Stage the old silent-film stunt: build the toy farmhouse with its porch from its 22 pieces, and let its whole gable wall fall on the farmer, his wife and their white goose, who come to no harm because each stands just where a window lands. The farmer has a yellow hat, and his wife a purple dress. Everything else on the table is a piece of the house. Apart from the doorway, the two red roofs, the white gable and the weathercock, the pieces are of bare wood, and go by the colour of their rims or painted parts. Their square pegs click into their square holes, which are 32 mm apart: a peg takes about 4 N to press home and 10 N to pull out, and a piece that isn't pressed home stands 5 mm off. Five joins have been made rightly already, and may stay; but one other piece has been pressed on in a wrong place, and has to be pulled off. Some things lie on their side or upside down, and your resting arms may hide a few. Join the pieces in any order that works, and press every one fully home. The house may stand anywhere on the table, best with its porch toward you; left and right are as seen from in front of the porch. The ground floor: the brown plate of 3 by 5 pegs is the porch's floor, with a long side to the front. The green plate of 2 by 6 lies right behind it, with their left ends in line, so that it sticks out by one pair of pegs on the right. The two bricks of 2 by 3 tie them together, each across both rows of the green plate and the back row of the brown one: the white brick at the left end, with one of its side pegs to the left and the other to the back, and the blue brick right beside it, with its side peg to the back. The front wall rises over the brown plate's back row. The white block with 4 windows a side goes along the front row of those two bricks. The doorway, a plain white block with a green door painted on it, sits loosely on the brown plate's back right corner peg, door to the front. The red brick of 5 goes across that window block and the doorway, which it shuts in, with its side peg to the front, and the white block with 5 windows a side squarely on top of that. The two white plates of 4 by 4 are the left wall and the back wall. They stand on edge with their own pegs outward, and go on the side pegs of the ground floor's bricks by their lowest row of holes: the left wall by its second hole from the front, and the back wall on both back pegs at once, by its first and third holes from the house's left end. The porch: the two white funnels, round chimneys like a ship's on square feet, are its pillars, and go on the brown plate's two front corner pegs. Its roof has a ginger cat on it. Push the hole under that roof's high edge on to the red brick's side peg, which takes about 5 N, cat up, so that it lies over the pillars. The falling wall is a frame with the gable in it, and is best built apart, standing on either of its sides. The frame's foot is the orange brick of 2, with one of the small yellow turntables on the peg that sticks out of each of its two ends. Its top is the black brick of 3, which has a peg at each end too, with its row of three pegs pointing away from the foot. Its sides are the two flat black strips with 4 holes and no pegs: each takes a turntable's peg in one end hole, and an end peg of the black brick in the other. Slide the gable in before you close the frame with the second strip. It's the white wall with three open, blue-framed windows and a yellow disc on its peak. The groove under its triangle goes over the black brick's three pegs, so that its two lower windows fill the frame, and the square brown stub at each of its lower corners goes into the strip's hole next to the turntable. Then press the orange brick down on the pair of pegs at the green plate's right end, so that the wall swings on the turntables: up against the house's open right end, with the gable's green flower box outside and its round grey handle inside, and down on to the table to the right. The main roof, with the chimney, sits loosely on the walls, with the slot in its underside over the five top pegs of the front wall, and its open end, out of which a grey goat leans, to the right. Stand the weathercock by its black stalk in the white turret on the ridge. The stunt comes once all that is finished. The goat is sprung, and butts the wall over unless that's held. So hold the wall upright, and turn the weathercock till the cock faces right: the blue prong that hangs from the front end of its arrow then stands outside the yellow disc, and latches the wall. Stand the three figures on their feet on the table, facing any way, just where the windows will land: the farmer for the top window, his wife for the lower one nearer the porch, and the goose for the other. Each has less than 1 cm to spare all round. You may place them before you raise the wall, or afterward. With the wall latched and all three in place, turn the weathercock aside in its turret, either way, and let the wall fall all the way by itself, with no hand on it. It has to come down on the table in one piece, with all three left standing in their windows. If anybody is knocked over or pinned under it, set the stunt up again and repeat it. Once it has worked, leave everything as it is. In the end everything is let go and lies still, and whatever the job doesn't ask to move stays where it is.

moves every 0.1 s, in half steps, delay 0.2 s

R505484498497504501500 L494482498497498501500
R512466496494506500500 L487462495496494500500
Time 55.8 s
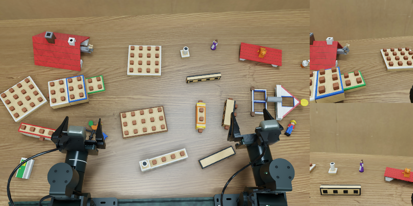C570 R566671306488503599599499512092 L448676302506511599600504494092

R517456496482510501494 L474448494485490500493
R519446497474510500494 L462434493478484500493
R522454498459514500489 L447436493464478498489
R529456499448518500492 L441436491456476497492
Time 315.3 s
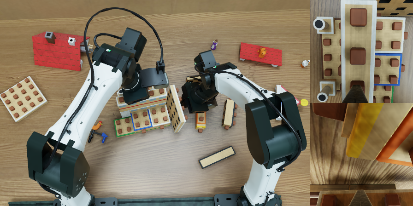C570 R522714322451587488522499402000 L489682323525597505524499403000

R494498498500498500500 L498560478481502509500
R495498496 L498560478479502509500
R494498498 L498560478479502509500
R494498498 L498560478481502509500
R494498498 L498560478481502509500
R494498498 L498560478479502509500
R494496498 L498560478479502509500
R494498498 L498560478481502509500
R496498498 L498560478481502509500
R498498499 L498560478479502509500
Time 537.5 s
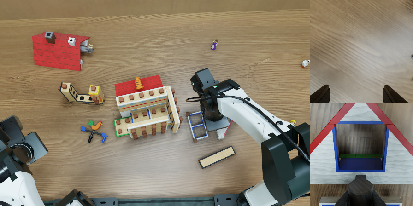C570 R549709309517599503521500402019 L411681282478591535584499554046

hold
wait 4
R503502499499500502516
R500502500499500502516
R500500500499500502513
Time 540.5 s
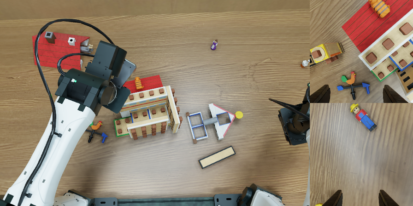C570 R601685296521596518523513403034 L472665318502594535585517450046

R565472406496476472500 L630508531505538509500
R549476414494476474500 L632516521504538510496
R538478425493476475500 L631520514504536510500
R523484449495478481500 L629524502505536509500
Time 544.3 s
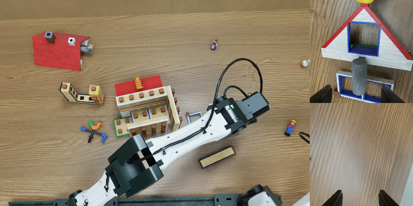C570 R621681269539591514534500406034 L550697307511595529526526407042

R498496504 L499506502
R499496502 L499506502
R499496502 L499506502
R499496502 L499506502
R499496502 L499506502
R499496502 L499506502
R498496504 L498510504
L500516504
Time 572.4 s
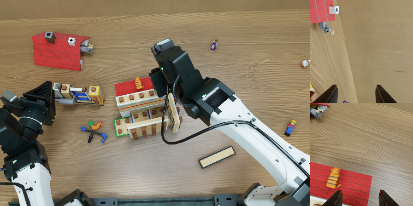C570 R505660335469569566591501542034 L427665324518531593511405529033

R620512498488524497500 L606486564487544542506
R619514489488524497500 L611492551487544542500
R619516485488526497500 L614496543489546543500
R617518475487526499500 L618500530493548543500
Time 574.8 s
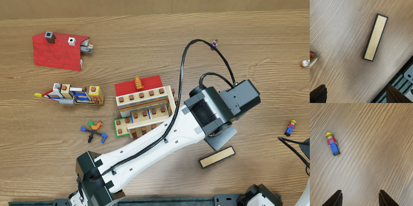C570 R614676277542587527553500415034 L538666287522597505561490421051

R521526472498524514500 L541616474505530530500
R509520489498512510500 L536636498502518527500
R504516495497506507500 L535646510500510522500
R503516499497504507500 L521648513494502519500
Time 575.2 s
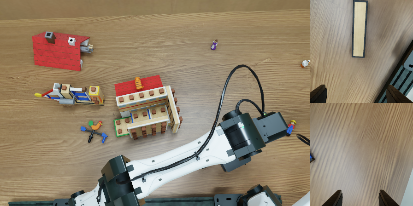C570 R620679269541589517537500407034 L547677278510599504542499409051

R502516501497502507500 L512644514490498518500
R502516501497502507500 L503622508491498516500
R502514501498502506500 L499604502493500512500
R502514501498502506500 L493574501494500508500
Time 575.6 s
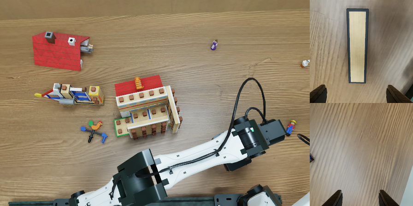C570 R620679269541590517536501407034 L552697279504600502540500408051

R502514501498502506500 L492556499494500508500
R500516500497502507500 L490542498494498508500
R500516500497502507500 L491538501495498507500
R500514500498502506500 L491538501495498507500
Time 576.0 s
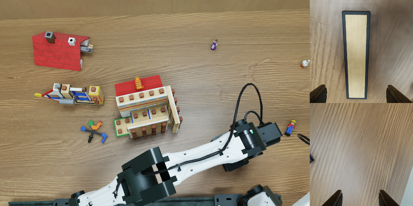C570 R620679269541590517536501407034 L553704280503600502539500408051

R500512500498502506500 L492536499495498507500
R500510500 L491536501495498507500
R500510500 L491536501495498507500
R500510500 L490536498495498507500
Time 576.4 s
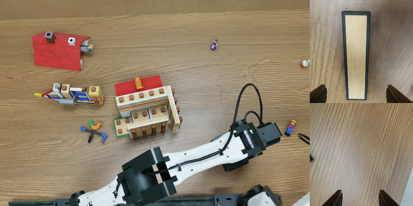C570 R620679269541590516536500407034 L553704280503600502539500408051

R500510500 L490536498494498508500
R500510500 L489534500494498508500
R500510500 L491532501495498507500
R500508500 L492532499495498507500
R500504500 L492532499495498507500
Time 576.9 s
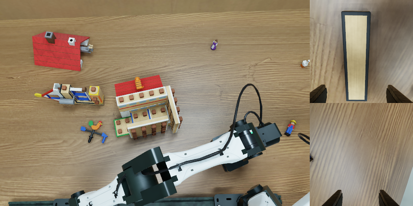C570 R620680269540590516536500407034 L553705280503600502539500408051

L491532501495498507500
L491532501495498507500
L491532501495498507500
L492532499495498507500
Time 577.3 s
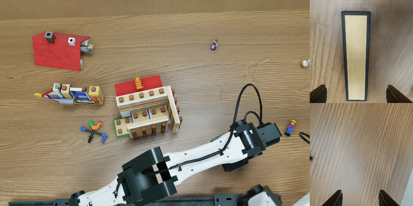C570 R621681269539591515536500407034 L553705280503600502539500408051

L492532499495498507500
L492528499495498507500
L492526499496498505500
L492524499496498505500
L492524499496498505500
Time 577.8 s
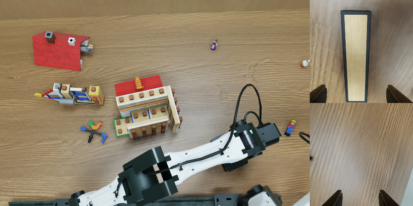C570 R621681269539591515536500407034 L553706280502600501539500408051

L494522500
L493522501
L494522500
L494522500
L494522500
L494522500
L494522500
L494520500
L496514500
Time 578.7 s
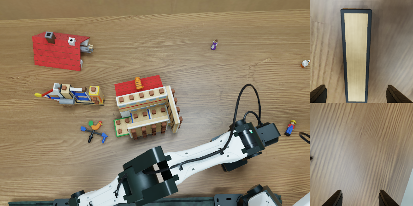C570 R621681269539591515536500407034 L552707280501600500540500408051

L498506499
hold
hold
hold
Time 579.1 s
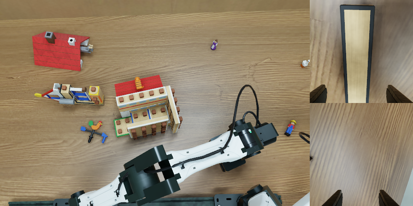C570 R621681269539591515536500407034 L551709280500600499540499408051

hold
L500506500
L500512500
L500526500
L500534500
L498532499
L496528498
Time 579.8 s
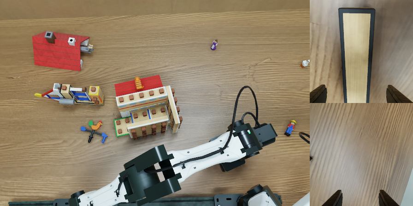C570 R621681269539591515536500407034 L552711280501600500540499408051

L498522499
L498520499
L498520499
L498520499
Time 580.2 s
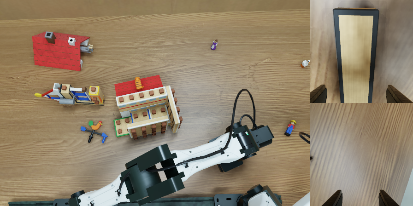C570 R621681269539591515536500407034 L552715280501600499540499408051

L498520499
L498518499
L498512499
L500508500
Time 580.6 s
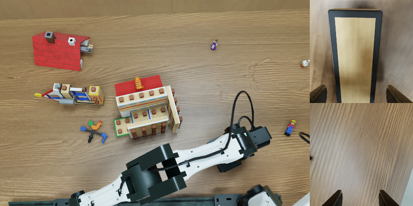C570 R621681269539591515536500407034 L552719280501600499540499408051

hold
hold
hold
hold
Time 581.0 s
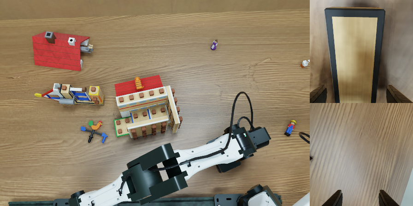C570 R621681269539591515536500407034 L551720280500600499540499408051

hold
L502498501500500500460
L502498501500500500460
L502498501500500500470
L502498501501500498470
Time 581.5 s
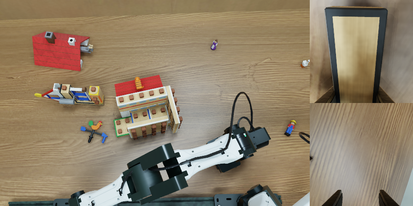C570 R621681269539591515536500407034 L551720280500600499540499408030

L502498501500500500470
hold
hold
hold
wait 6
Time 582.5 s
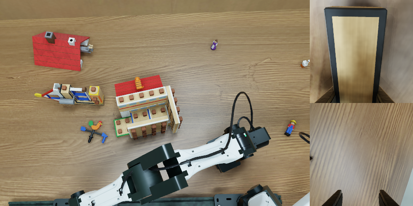C570 R621681269539591515536500407034 L551720280500600499540499408030

hold
R503484519506492496500 L511460505503498493490
R505468539510484491500 L520422508506494485490
R503466566513472490500 L515402515507490483490
R497468590514462488500 L502392520506486485490
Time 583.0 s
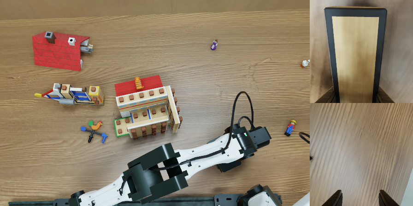C570 R621680270539591515536500407034 L552719280500600499540499408030

R486476611515452491500 L486370533507478483490
R475476626515446491500 L479350545508472480490
R463474636517440490500 L465338553509464478490
R452474636517440490500 L456336553509460478490
